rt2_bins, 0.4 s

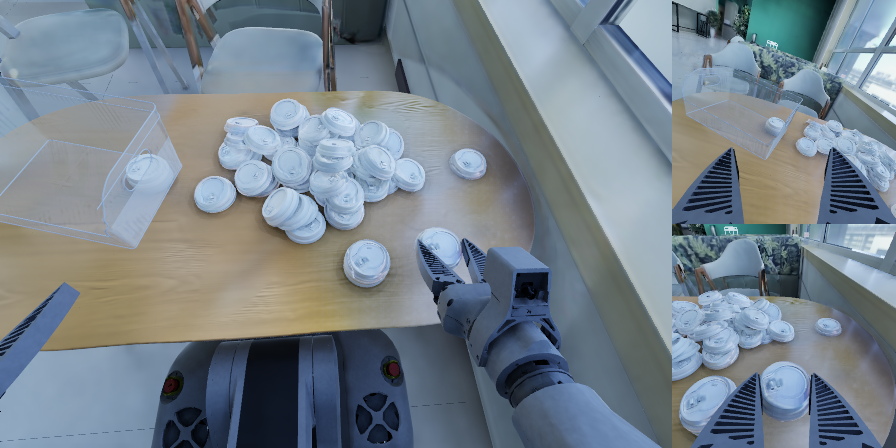R 453 -287 86, 82 -1 -57, -2 -100 0, 66. L 358 250 186, 93 -2 -35, 10 -94 32, 119. Camera 254 -87 545, 48 -5 -88, -6 -100 3

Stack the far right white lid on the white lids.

0 128 196 127 126 129 136 139 128 128 128 128 128 128 2
